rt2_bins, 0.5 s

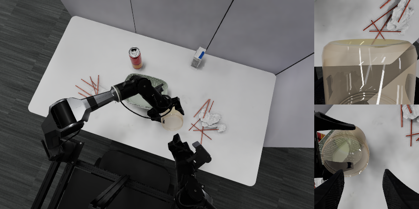R 190 -177 233, 68 23 -70, -32 -76 -56, 46. L 281 -118 168, -21 -67 -72, 57 -68 47, 88. Camera 147 -100 945, 20 7 -98, 32 -95 0

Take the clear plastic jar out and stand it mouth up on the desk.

0 129 128 128 128 128 128 140 127 126 128 126 131 129 43
